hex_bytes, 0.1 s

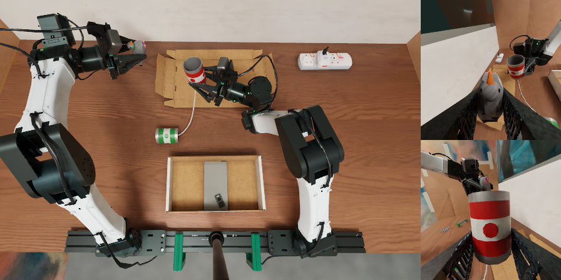R -32 586 394, -95 -17 27, 27 3 96, 52. L -179 511 425, 91 19 37, 33 22 -92, 37. Camera 790, 1 95 32, 100 -1 0

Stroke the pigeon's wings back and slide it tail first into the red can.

7FC8027F280080080093D87280F87F80C89581AC8F
